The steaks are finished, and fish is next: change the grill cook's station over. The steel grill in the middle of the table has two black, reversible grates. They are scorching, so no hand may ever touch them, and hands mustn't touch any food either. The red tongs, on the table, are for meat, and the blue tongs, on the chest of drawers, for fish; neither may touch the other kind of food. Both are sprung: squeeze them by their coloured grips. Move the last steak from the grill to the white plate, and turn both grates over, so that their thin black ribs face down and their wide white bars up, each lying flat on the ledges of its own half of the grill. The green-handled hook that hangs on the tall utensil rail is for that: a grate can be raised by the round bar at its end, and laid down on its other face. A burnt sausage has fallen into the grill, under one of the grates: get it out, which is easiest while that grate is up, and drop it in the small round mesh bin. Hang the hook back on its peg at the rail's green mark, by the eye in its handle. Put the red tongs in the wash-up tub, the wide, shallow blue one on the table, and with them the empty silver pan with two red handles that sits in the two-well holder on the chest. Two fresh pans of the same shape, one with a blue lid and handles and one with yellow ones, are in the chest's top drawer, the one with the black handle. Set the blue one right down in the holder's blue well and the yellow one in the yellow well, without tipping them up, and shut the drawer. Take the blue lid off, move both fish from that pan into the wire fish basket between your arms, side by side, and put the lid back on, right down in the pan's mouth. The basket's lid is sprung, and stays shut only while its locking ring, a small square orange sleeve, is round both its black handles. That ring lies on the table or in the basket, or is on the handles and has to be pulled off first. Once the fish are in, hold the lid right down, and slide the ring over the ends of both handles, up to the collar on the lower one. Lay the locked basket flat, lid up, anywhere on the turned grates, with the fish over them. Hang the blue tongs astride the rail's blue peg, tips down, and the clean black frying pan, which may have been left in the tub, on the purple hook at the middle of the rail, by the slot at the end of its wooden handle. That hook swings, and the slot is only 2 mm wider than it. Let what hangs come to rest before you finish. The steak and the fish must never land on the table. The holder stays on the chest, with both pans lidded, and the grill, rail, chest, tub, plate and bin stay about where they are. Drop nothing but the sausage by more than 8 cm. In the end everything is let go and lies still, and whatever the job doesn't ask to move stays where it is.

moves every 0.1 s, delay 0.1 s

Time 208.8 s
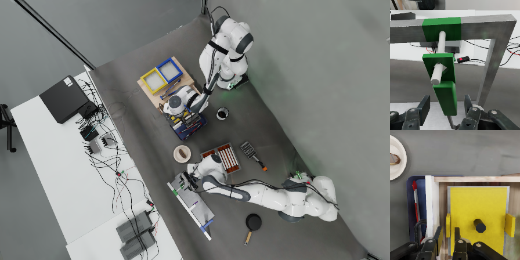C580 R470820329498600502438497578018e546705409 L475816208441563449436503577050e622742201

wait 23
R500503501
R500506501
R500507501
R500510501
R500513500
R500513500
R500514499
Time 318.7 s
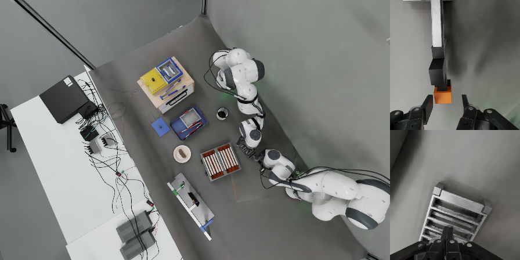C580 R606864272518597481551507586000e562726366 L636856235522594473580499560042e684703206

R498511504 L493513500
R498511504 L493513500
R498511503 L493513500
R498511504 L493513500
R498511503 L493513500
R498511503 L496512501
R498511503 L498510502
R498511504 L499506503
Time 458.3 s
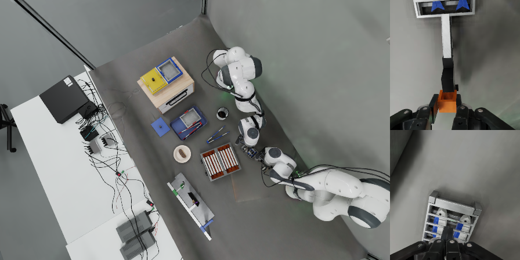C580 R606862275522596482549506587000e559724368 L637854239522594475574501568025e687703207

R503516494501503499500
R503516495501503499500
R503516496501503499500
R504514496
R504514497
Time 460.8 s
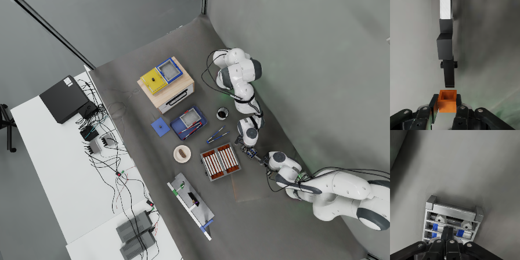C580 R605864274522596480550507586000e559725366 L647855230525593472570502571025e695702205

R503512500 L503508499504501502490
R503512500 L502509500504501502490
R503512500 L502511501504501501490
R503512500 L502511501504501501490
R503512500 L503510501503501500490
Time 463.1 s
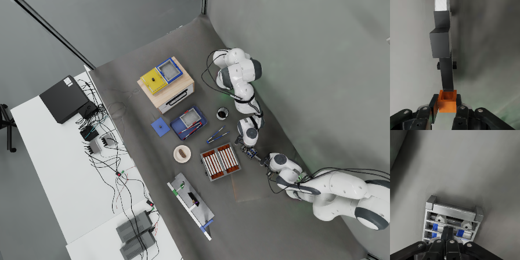C580 R605864274522596480550507586000e559725366 L648859230523594475571502570025e693702205

R503512500 L500498504
R503512500 L499498506
R503512500 L497498506
R503512500 L496498508
R503512500 L495498509
R503512500 L494498510
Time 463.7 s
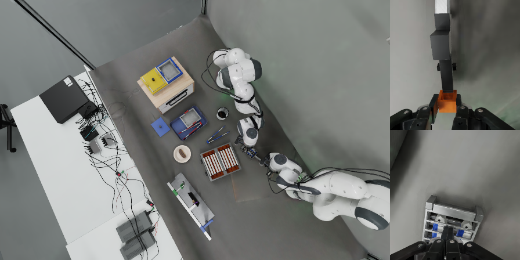C580 R605864274522596480550507586000e559725366 L647859231522594476571501571025e693702205

R503512500 L494499510
R503512500 L493499510
R503512500 L492500510
R503512500 L493500509
R503512500 L492499509
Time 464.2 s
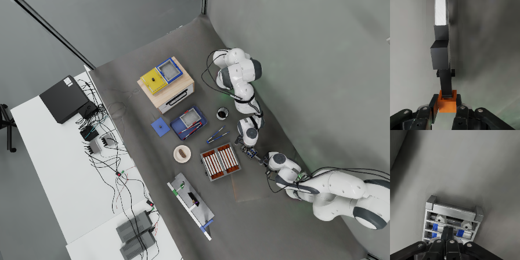C580 R605864274522596480550507586000e559725366 L646859233523595477570500571025e691702206

R503512500 L490499510
R503512500 L491498509
R503512500 L490498508
R503512500 L490498508
R503512500 L491498507
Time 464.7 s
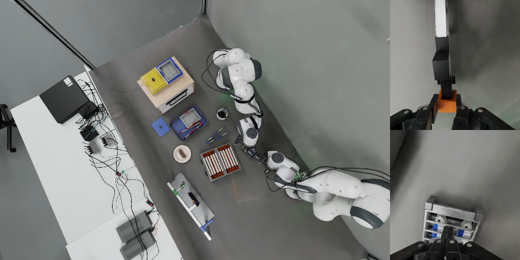C580 R605864274522596480550507586000e559725366 L644859235524595478570499571025e688703206

R503512500 L490499507
R503512500 L490499507497499501490
R503512500 L491499506497499501490
R503512500 L491499507497499501490
R503512500 L490499507497499501490
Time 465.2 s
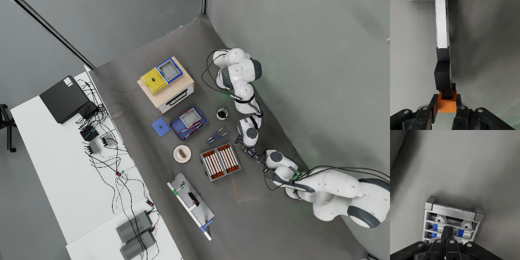C580 R605864274522596480550507586000e559725366 L642859237524595479570498571025e686703207

R503512500 L491499506497499501490
R503512500 L493499505497499501490
R503512500 L495499503497499501490
R503512500 L494498503497499501490
R503512500 L494497503497499501490
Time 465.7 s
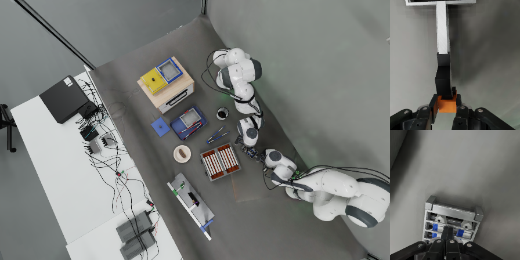C580 R605864274522596480550507586000e559725366 L642860238524595479570498571025e684703207

R503512500 L494497503497499501490
R503512500 L494498503497499501490
R503512500 L494498503497499501490
R503512500 L494498503497499501490
R503512500 L494498503497499501490
R503512500 L494498503497499501490
R503512500 L495498503
R503512500 L495498504
R503512500 L495497504
R503512500 L495497504
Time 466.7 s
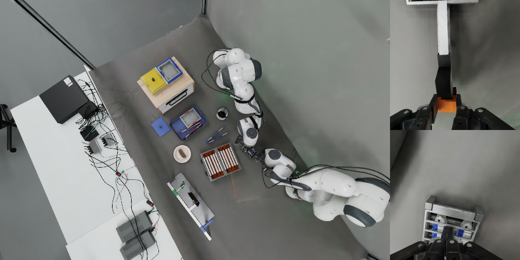C580 R605864274522596480551507586000e559725366 L641860238525594476570500572025e683703208

R503512500 L495497504
R503512500 L495497504
R503512500 L494498505
R503512500 L493498507
R503512500 L492498508
R503512500 L492498510501499502490
R503512500 L492498510
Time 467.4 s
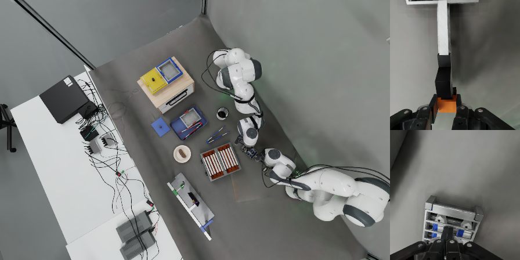C580 R605864274522596480551507586000e559725366 L641860238525594475570500572025e682703208

R503512500 L492499510
R503512500 L491499510
R503512500 L491498509
R503512500 L491498510
R503512500 L491498510
R503512500 L491498509
R503512500 L491498509
R503512500 L494499507
R503512500 L496500504501500501490
R503512500 L499500502
R503512500 L501501500500500500490
R504503498 L501501500500500500540
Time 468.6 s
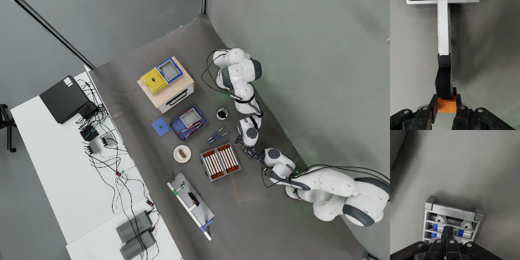C580 R605864274522596480551507586000e559725366 L642860238525594475569501572025e682703208

R505493497 L501501500500500500540
R501482495502500499500 L501501500500500500540
R497472493 L502501498500500500540
R485464493 L504502497500500500537
R473458495 L504502496500500500524
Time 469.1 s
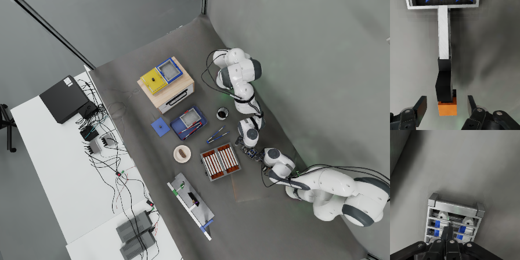C580 R604861272522596481551506586000e557724368 L641859239525594475569500572071e682704208

R464456497 L503501496500500500512
R472464500 L503501497
R473466503 L503501497
R474467506503500498500 L504501497
R470464507503500498500 L504501497
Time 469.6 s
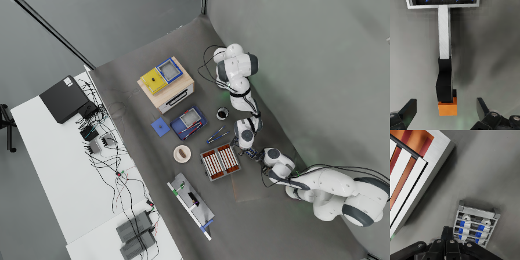C580 R591851269521596481551506586000e553720373 L641859239525594475569500572083e682704208

R477469507 L504501497
R474470509502500499500 L504501497
R472472512503501500500 L504501497
R467472514504501501500 L503501497
R476476513503501500500 L503501497
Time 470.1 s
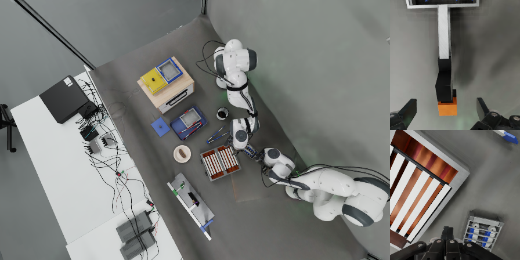C580 R578843270519597483552505585000e550716379 L641860238525594475569500572083e682704208

R473476515504501500500 L503501497
R471477517505501501500 L502500498
R465477520505501502500 L502500498
R472479516504501501500
R470478516504501501500
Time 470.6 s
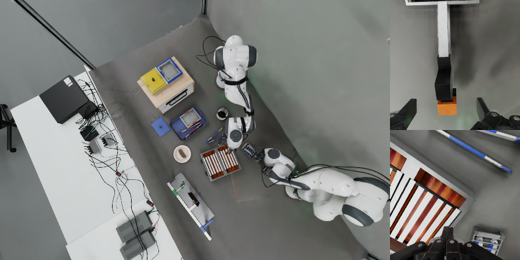C580 R565839273514598488554503584000e549714384 L641860238525593475569500572083e682704208

R469478517504501501500
R464476518505501502500
R472478515504501501500
R471477514504501501500
R469477514504501502500
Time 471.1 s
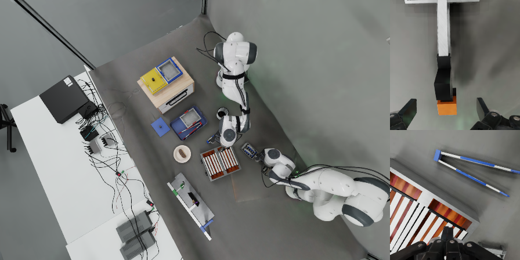C580 R552835278510599493556500583000e549711388 L642860238525593475569500572083e682704208

R464476515504501503500
R471479512503500502500
R468480512503500503500 L493498507502500502500
R465480513504500503500 L487497513504500504500
R459480515504500503500 L483496518506500506500
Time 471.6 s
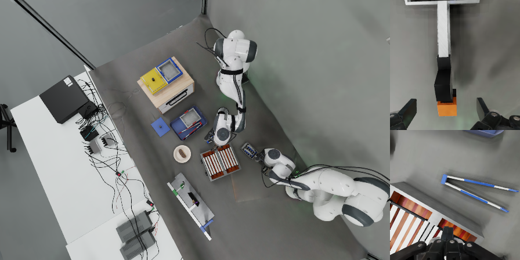C580 R539831282507600496559499581000e548710391 L641860239524594477569501572083e682704208

R468482512503500502500 L486496515505500505500
R467483512503500502540 L485495517505500505500
R465484513503500503540 L484495519505500505500
R460484515503501503540 L481494522506500506500
R469486512503500502526 L486495518505500504500
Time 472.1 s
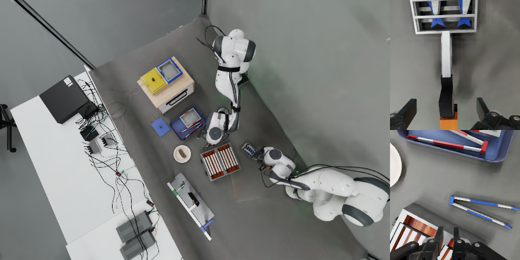C580 R525828286504600500561498579029e547710393 L635860244516597483570501572083e682704208

R467487513502501501512 L485496519505499504500
R466488513502501501500 L484498521505499504500
R460489514502501501500 L481499524506499504500
R469490512 L485500520504499502500
R467492511501501500500 L484502521504499502500
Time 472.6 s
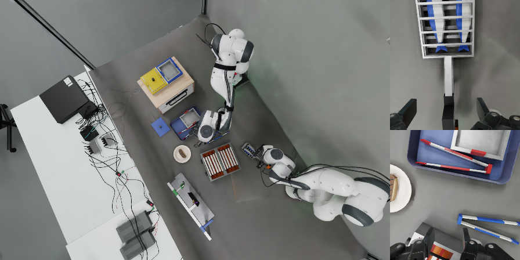C580 R511827291502600501565497576041e544710394 L628859250509599489570502572083e681704208

R466494511501501500500 L482506524504499502500
R460495512501502500500 L479508527504499502500
R468495509 L483509522503499501500
R467497508501501499500 L481511523503499500500
R465498507501501499500 L479512523503499501500
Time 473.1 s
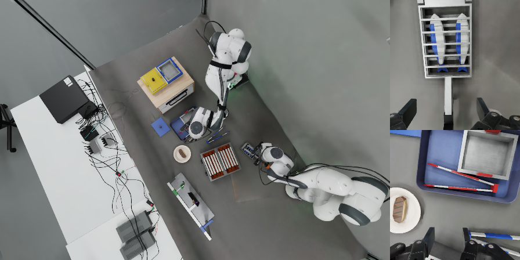C580 R497827296501600501568498573041e542710395 L623859257504600494570501572083e678704209

R460500508501502499500 L475512525504499502500
R467500505 L479511520503499501500
R465501505501501498500 L478512520503499501500
R464501505501501498500 L476512520503499501500
R459501507501501498500 L473512523503499502500
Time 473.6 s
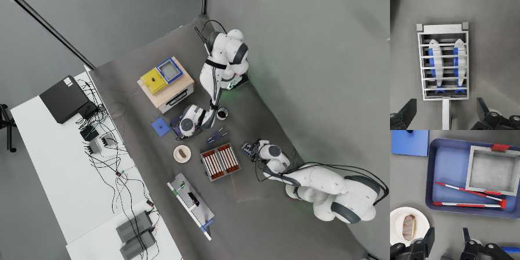C580 R484828300501600502572498570041e538711394 L617860264500600499570501572083e671706210

R467500504 L478511519
R465500505500501499500 L485511513
R464500505500502499500 L491510508
R459500506500502499500 L494508505
R467500504 L495507504
